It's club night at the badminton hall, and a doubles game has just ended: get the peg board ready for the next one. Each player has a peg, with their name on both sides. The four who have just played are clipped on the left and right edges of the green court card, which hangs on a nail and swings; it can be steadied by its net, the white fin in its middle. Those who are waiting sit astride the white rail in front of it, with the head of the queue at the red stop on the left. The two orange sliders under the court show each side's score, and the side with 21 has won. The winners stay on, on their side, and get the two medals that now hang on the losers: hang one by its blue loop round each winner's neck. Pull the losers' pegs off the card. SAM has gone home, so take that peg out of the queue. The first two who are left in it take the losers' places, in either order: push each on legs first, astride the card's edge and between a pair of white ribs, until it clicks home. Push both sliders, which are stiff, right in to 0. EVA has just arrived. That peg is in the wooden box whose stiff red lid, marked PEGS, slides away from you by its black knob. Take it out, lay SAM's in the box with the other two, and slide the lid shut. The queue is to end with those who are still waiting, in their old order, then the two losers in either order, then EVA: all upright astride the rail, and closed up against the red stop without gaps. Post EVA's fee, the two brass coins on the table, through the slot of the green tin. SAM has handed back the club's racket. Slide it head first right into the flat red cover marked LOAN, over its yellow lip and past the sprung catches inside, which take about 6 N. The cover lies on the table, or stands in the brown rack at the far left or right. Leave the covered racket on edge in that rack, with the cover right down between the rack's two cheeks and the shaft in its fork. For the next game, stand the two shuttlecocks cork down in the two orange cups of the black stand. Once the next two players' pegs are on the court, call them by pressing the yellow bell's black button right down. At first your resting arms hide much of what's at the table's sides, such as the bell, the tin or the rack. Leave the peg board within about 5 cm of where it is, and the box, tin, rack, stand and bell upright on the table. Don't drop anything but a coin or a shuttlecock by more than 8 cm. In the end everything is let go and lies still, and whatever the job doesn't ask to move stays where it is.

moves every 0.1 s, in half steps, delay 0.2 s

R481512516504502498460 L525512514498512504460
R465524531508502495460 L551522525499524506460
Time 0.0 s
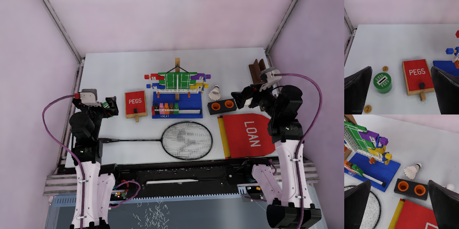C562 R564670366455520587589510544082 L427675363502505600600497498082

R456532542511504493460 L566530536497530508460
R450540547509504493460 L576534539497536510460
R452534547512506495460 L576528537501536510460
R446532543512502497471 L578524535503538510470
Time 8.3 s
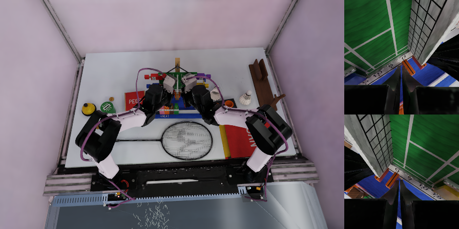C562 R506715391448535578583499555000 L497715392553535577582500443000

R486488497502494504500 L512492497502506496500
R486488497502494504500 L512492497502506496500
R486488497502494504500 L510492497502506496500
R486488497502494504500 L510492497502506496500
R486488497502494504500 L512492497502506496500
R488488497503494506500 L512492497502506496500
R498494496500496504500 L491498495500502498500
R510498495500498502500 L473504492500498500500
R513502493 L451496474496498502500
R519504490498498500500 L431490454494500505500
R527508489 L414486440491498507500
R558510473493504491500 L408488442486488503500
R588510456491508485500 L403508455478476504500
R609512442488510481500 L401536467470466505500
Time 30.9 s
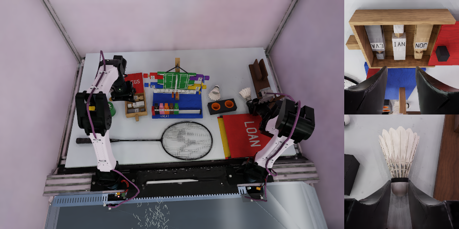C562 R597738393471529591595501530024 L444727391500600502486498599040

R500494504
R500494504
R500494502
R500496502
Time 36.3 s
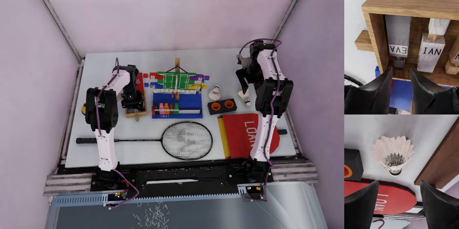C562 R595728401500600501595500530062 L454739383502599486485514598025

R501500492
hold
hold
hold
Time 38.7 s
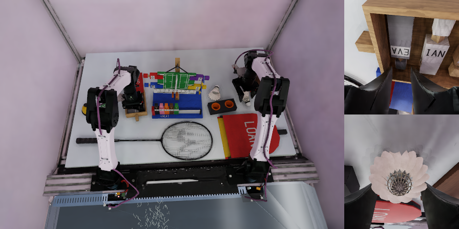C562 R594741398501600497595500530062 L455741382501599483485517597025

R499508508 L498514496
R501506506 L498514496
R500502504 L498512496
L498510496
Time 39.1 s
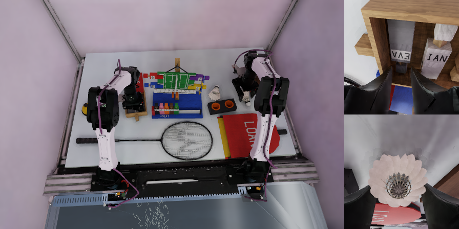C562 R594742399501600498595500530062 L455742381501598483485517597025

L498506498
hold
hold
hold
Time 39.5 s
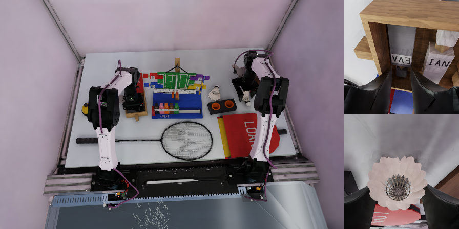C562 R594743400501600498595500530062 L455743381501598481485519597025

R500498500500500500460
R500498500500500500460
R500498500500500500464
R500498500500500500469
R500498500500500500469
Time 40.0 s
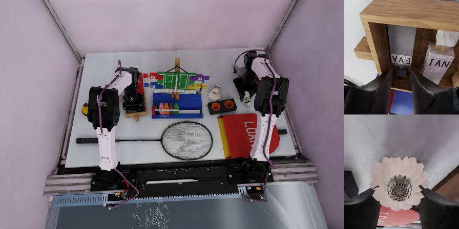C562 R594743400501600498595500530047 L455743381501598481485519597025

R500498500500500500469
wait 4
R500468500
R500440500
R487418511516506503490
R475408516533510505490
R463418513545512508490
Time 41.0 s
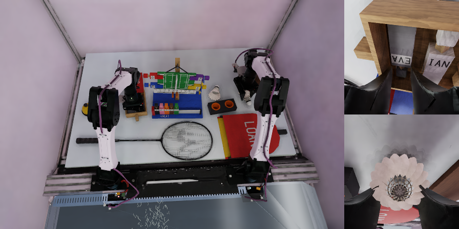C562 R594738401501600499595499530047 L455743381501598481485519597025

R454418520559512509490
R446420525567512510490
R442428527571514511490
R438436526572514513490
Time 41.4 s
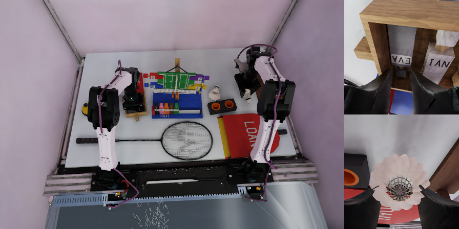C562 R588729398499598519597496524047 L455743381501598481485519597025

R436436528574516513490
R436438530576516515490
R436436530578516515490
R440436530578518513490
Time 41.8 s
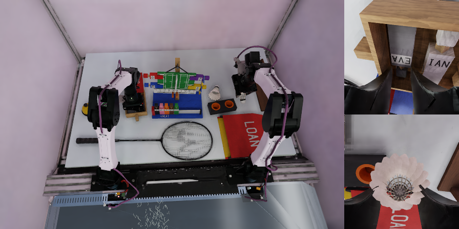C562 R580725395496591541598495519047 L455743381501598481485519597025

R445434531578520513490
R449432531580522513490
R452432529580524513490
R454428526580526513490
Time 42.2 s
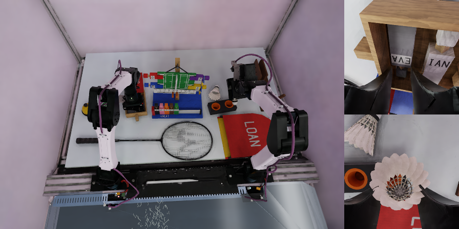C562 R570722392494577563599497514047 L455743381501598481485519597025

R454420526582526515490
R447424517580524517490
R444430505578522519490
R463434509564518516490
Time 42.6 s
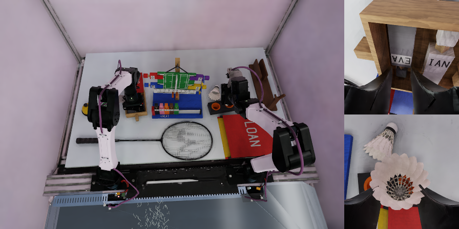C562 R560720390495555583600497508047 L455743381501598481485519597025

R477434516558520517490
R490430525554520517490
R485444515548518516490
R474464504541510514490
